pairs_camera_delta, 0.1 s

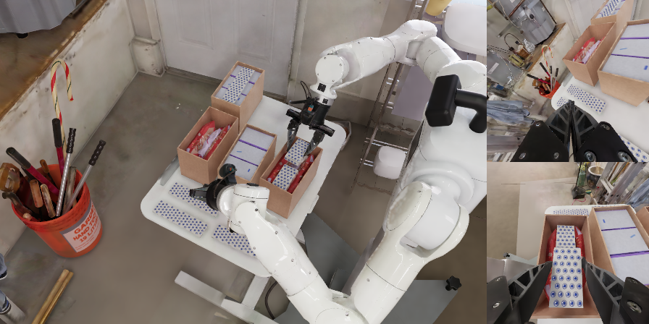R 158 -31 1291, -33 86 38, -84 -45 29, 45. L -101 75 1171, -45 -11 89, 88 9 46, 0. Camera 1211, 0 -57 -82

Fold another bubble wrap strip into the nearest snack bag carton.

R: position x=+1 y=+14 z=+16 rotation rx=-0.2 ry=+0.4 rz=-0.5 grip=-12 | L: position x=+30 y=+1 z=-5 rotation rx=-10.1 ry=+7.3 rz=+5.2
